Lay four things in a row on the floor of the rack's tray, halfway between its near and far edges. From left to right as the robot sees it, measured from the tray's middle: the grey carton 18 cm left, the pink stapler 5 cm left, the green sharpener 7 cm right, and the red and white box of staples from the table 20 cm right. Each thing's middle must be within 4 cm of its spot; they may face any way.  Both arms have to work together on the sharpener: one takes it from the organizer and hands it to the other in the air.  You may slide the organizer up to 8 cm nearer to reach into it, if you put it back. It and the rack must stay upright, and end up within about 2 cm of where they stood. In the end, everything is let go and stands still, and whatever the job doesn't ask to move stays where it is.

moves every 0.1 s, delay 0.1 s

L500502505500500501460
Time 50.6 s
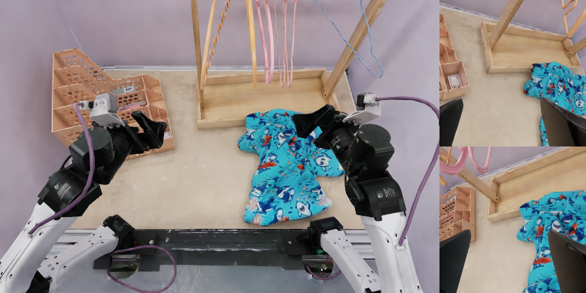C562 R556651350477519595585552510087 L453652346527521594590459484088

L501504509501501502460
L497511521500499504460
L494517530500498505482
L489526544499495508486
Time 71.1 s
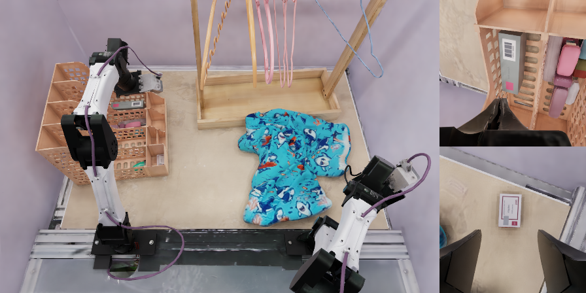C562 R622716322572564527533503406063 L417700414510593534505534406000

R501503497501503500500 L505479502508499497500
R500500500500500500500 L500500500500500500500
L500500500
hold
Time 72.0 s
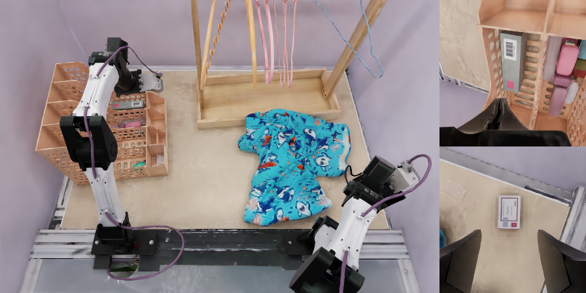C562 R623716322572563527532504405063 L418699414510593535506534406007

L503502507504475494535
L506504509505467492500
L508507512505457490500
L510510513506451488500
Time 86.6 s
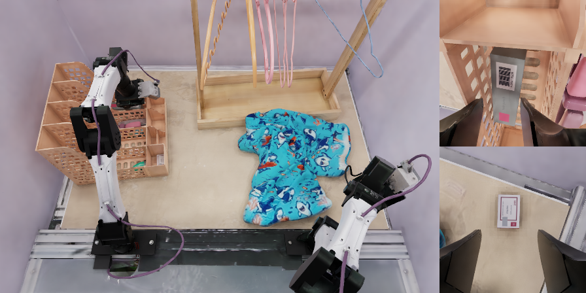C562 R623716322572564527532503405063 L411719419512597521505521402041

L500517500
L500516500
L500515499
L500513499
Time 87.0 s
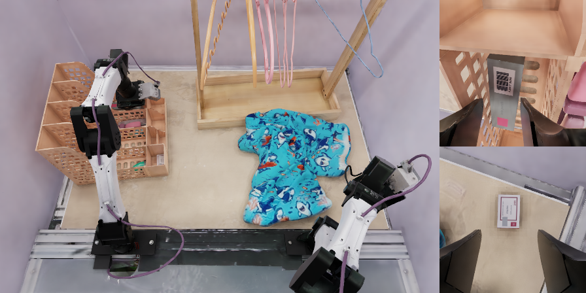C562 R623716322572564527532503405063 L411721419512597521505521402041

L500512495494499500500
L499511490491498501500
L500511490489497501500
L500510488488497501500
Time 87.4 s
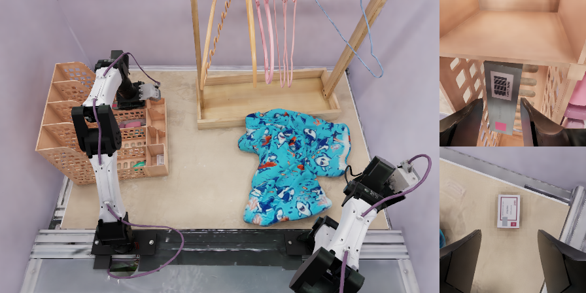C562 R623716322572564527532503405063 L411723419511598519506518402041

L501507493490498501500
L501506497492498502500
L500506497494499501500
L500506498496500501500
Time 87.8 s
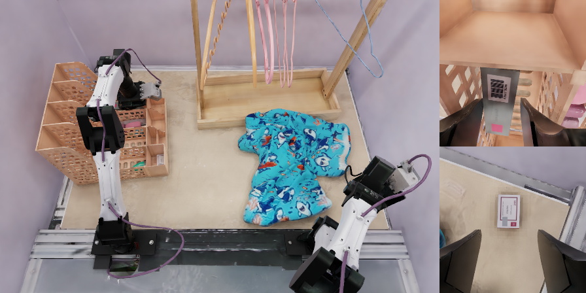C562 R623716322572564527532503405063 L411724418510599512508511401041

L500506498497500501500
L500506499
L500506499
L500506499
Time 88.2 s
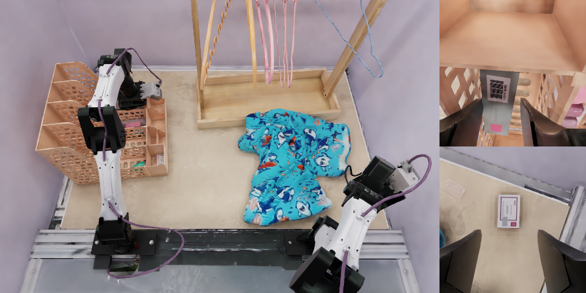C562 R623716322572564527532503405063 L411724418509599511509510401041

L500505499
L500505499
L500505499
L500504500
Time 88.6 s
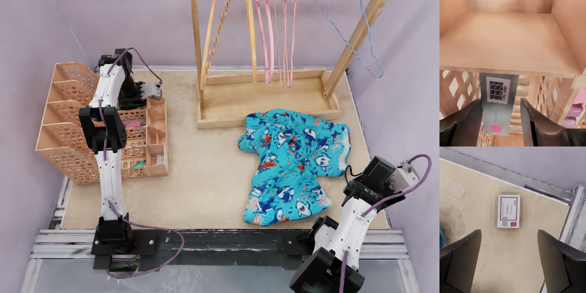C562 R623716322572564527532503405063 L411724418509599510509509401041

L500503500
hold
hold
hold
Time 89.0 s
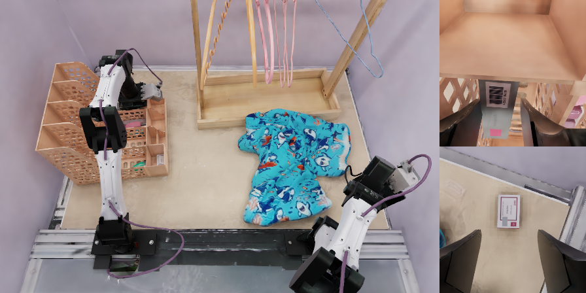C562 R623716322572564527532503405063 L411725417509599509509508401041

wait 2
L500500501501501499460
L500500501501501499460
L500500499500500499465
L500500499500500499466
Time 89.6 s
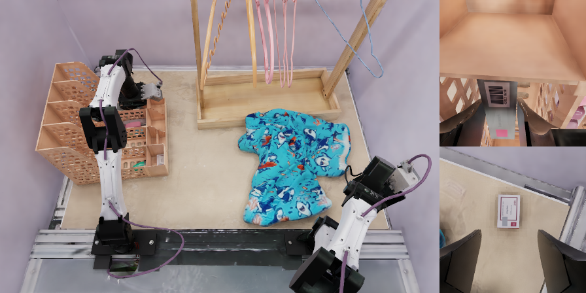C562 R623716322572564527532503405063 L411725418509599509509509401034

L500500499500500499466
hold
hold
L501494498
L502489497
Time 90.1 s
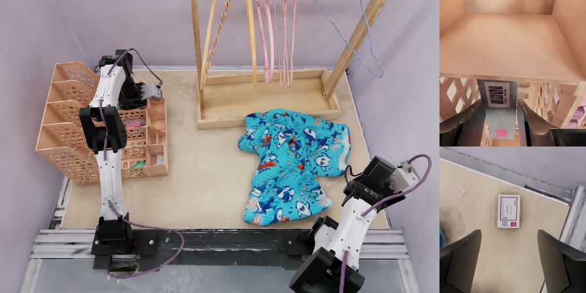C562 R623716322572564527532503405063 L411725418509599510509509401034

L503481499502500499490
L504473500504500499490
L506462501508500499490
L508452502511500499490
L511438501515501498490
L512425502519501498490
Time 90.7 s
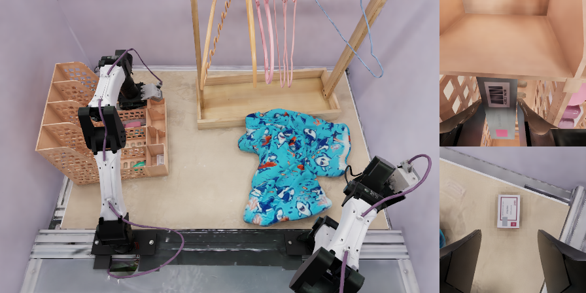C562 R623716322572564527532503405063 L412724417510599510508509401034

L513421502521501498490
L512422501521500498490
L511432501519500499490
L509443500516500499490
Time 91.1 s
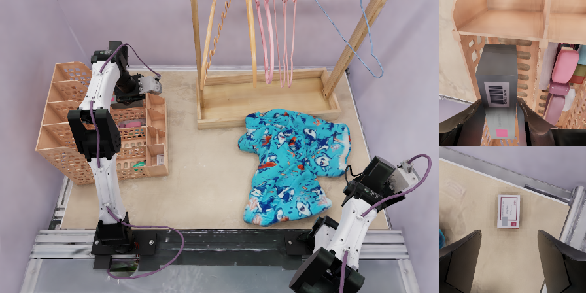C562 R623716322572564527532503405063 L415707415513596524507523403034

L507455501513499500490
L506461501511499500490
L504466502509499500490
L503469503508498500490
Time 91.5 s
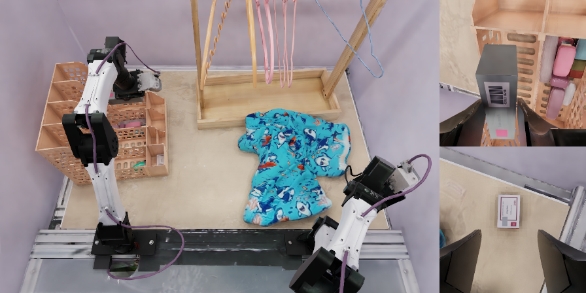C562 R623716322572564527532503405063 L417701414514595529506529404034

L502470503508498500490
L502470503508498500490
L502470503508498500490
L502470503508498500490
L502472503507498500490
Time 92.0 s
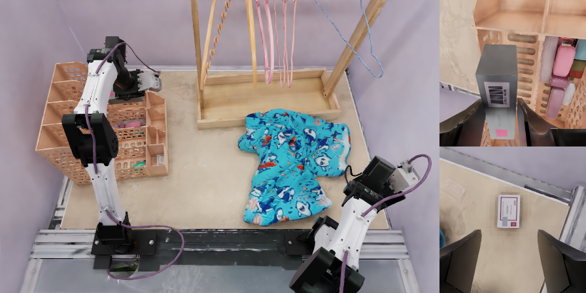C562 R623716322572564527532503405063 L417700414514594530506530405034

L501477503506499500490
L500486503504499501490
L499497501
L498504500
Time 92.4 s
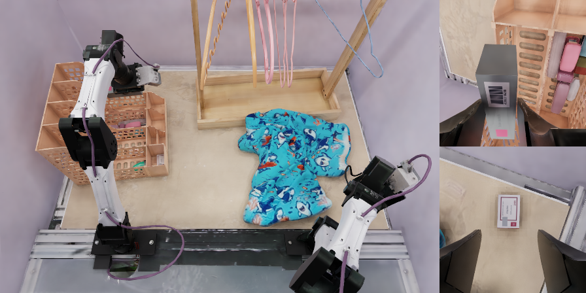C562 R623716322572564527532503405063 L418692415514592537507536407034

L498505501
L498505501
L498505501
L498505501
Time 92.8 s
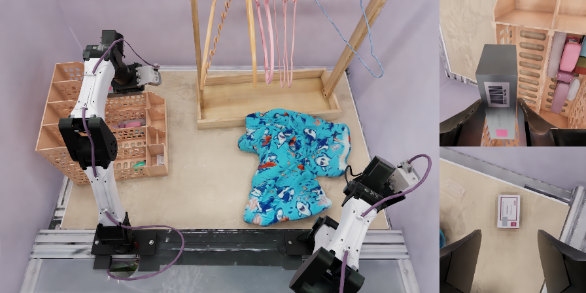C562 R623716322572564527532503405063 L418692415513592537508536407034

L499505501
L499504501
L500504501
L500504501
R506501505503500498500 L505500508506500500490
R511501510505501495500 L510496516512500499490
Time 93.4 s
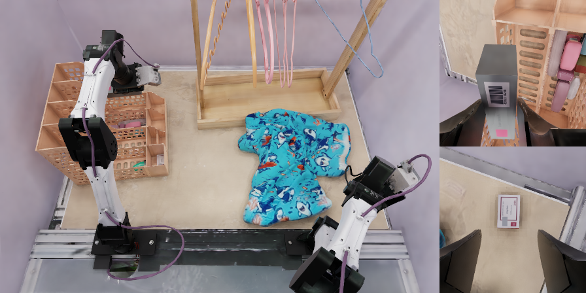C562 R623716322572563527532504405063 L418692415513592537508537407034

R517510512506501494500 L522491518520500499490
R519520511505502494500 L532479516528501499490
R518531506502502496500 L546466510536501499490
R516533506502502496500 L555456509542500498490
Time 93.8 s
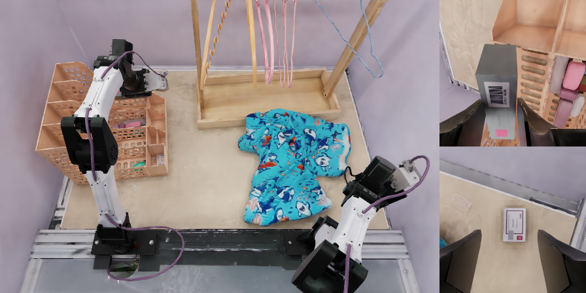C562 R627718325576559529531507405063 L424698416513589545506544410034

R513527504502501496500 L562461500541498498490
R510522503502501497500 L564470493538496497490
R508516502502501497500 L563479484533495496490
R505516501 L560483479530493495490
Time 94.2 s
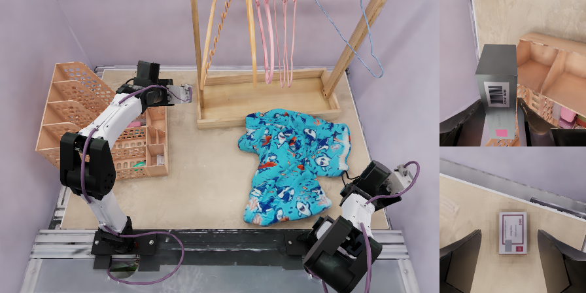C562 R630728326576559527529505405063 L449695408516571569500570428034

R502518498 L558482476529492494490
R500519496 L557481474528491493490
R498519494499500500500 L557485480524488491490
R497519493497500501500 L556489487520486489490
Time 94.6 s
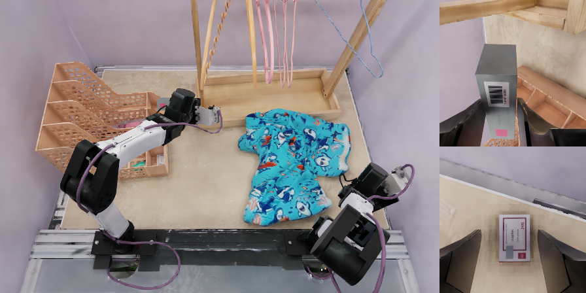C562 R630733326576559527529506405063 L472697396517558580500581442034

R497514493 L551495505515481489490
R498511494 L548507518509478490490
R498508494499500500460 L546506531507475490490
R498507494499500500460 L543504534506473491490
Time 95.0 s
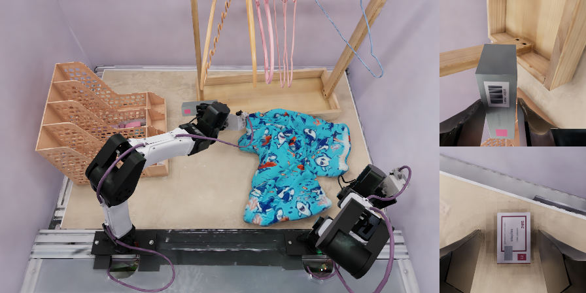C562 R630735326576559527529505405057 L490700397513550586511585449034

R497508493498500501460 L545504534504474489490
R497508493498500501464 L548509532502475487490
R496508493498500501464 L533517527495480476490
R496508493498500502464 L518525522488485467490
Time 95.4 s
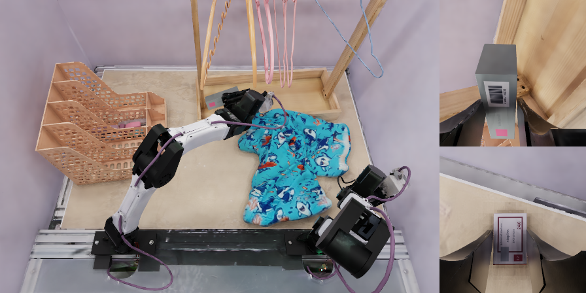C562 R631735326577558527530506405036 L511701410503544590533584457034

R496508493497500502490 L494526517483490462490
R495508493497500503490 L485522520482493458490
R491506491494500505490 L475519520483493463490
R488504488492500507490 L472515514483494467490
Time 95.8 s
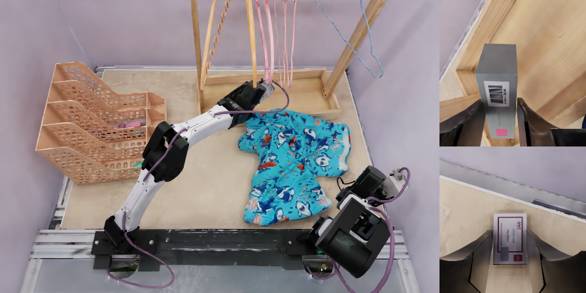C562 R631735326578557527529506405036 L512710415510555583562562451034

R487495489492497507490 L480506506486496476490
R488486493493495507490 L485503499487497483490
R490475502495488505490 L491509497488498490490
R492464513499482502490 L493512497488498494490
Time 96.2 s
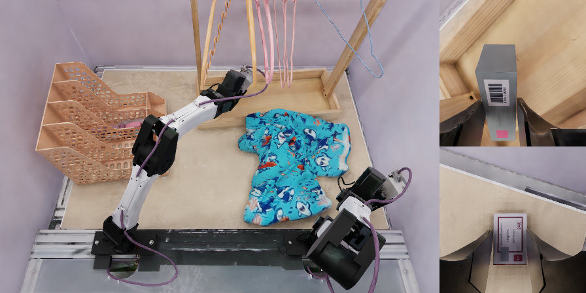C562 R628734322574562525530501405036 L505713420518561577576541450034

R494451522504475498490 L496516499488499495490
R494443527506470496490 L499519504489499495490
R496442525507471495490 L500522509491500494490
R496443524507473494490 L501525512492501492490
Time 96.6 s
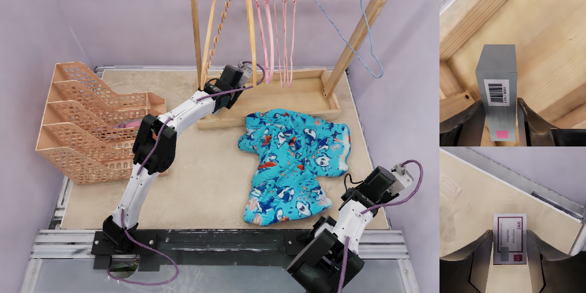C562 R626724324569562538547502412036 L505713421521565573579533448034

R497450521507477495490 L501530512492501492490
R497455519507480495490 L501534512492501492490
R500459517507486494490 L502537511492501492490
R502462515507490494490 L502541509491500493490
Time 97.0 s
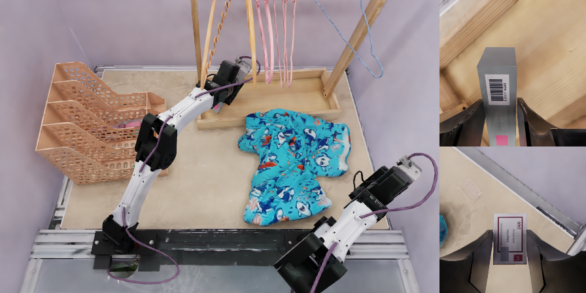C562 R626714326562559551562504421036 L505715426526565571581526447034

R502466514507493494490 L501541507492500495490
R503469512507495494490 L500541505492500496490
R503471512507496494490 L499538499492500498490
R503472512506496494490 L499535496492500499490
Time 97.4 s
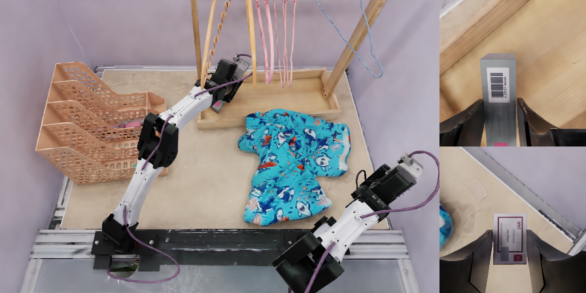C562 R626713326560559553564504423036 L506718429529564571582522447034

R504473511506496494490 L499534495492500499522
R504473511506496494490 L498533494492500500522
R504475511506497495490 L498533494492500500521
R503483508505498496490 L497525495494500500500
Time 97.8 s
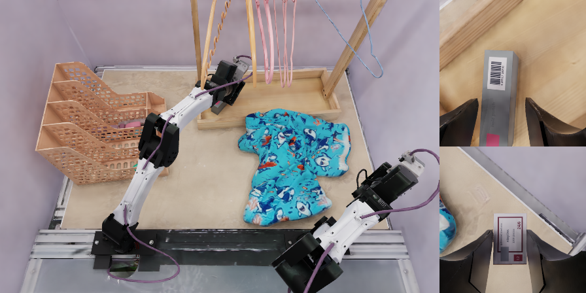C562 R626709328561556556566504425036 L506721429529566569582520446054

R501492505503499498490 L496514497496500500500
R500497503 L497506498
R501499502 L497503499
L497502499
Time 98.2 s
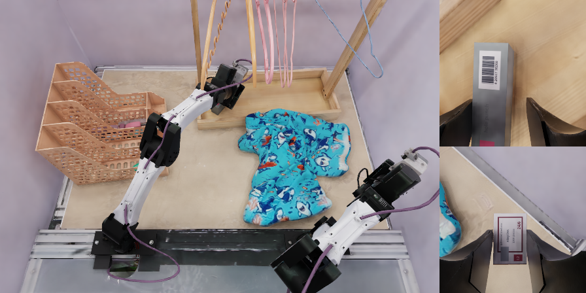C562 R627706329561553558567504426036 L506726428530569566582517445055

L498502499
hold
L499497501
R499502499 L499497501
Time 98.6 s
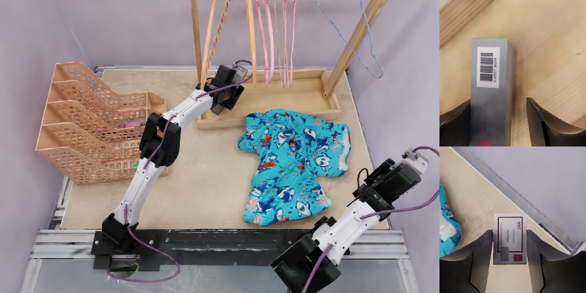C562 R627705329562552559567504426036 L506727428530570566582517445055

R499503499 L499497501
R499503499 L499497501
R499503499 L499497501
R499503499 L500497501
R499503499 L500498501
R499502499 L500498501
R499503499 L500498501
R499502499 L500498501
R499500504500501500490 L501488504506500500500
R500498509501502499490 L502478508512501500500
R496496522503500498490 L501465505520502501500
R495493531505499496490 L503443504527503502500
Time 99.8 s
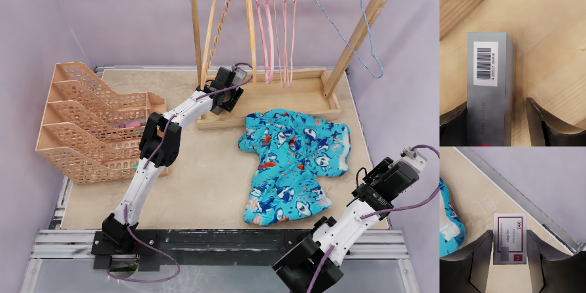C562 R626705332561552560568505427036 L504730427528570566581519445055

R491490546508497494490 L501429495531506504500
R488489556509495494490 L504423488534510505500
R484491565510493494490 L502432470531514510500
R482492570510493494490 L498442458528516513500
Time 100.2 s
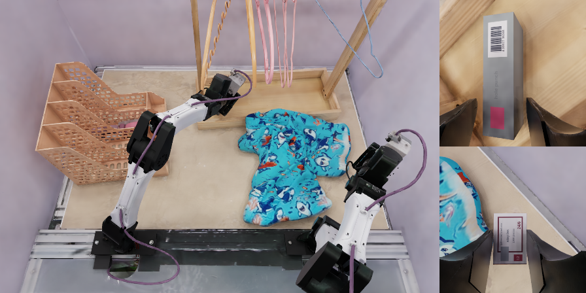C562 R619705347554549568576506435036 L500722421528560575575535444055

R481491573511492494490 L493453450523518516500
R480487576513491493490 L489462445519520517500
R481482577514491493490 L479469447510523515475
R479479578515490494490 L470475449502525514475
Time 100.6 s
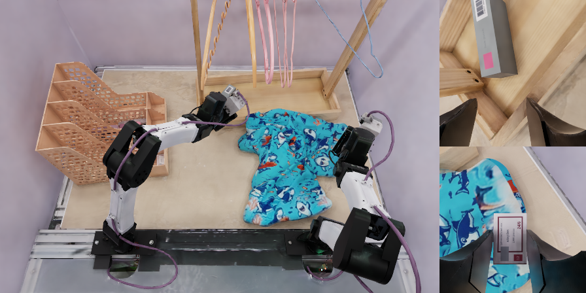C562 R609712367543549576586505448036 L495715402532556576556554437052

R477479576515489494490 L457477460491526509483
R475481574514488495490 L445483466481526507500
R475483569512488495490 L433487474474524505500
R476486566509488495490 L429492473470524505500
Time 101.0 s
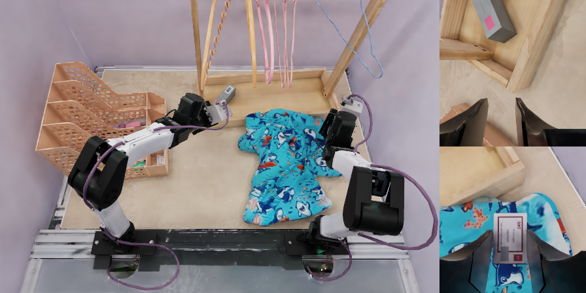C562 R600714390532542585592506462036 L475706393542566563536551422031

R481490562505490497490 L435490476471524503500
R485496558500492498490 L438486477473524502500
R491503553494496499490 L441493481475521502500
R494512548489498500490 L442507485475519504500
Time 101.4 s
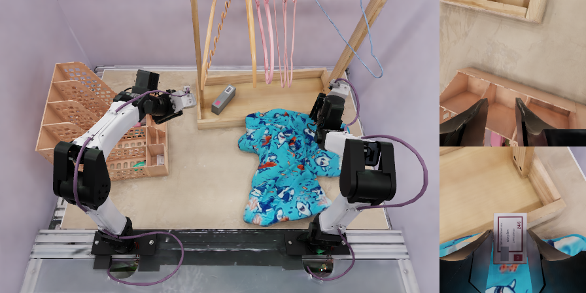C562 R595714407526540588595507469036 L453700394545577545525537411031

R496519544485500501490 L449521486476516506500
R498525541483501501490 L454525487477514506500
R499526537484502502490 L463521488481512505500
R500524533486503502490 L468516491484510503500
